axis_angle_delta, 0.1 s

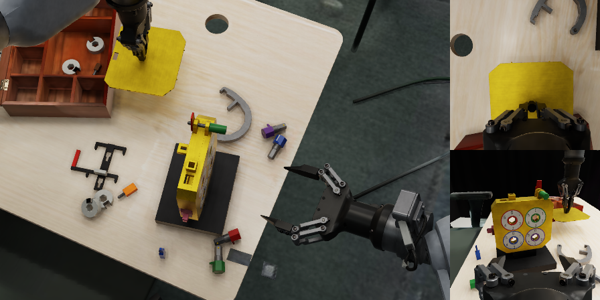R 418 81 117, 5 93 -36, 100 -5 0, 90. L 585 407 75, -1 -1 -100, -98 -22 1, 14. Camera 108 33 1015, 35 15 -92, 40 -92 0

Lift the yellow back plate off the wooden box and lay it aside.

left position: 0.2 -1.1 -0.9; rotation: 0.36 -0.92 0.12 0.4; gripper: 0.0
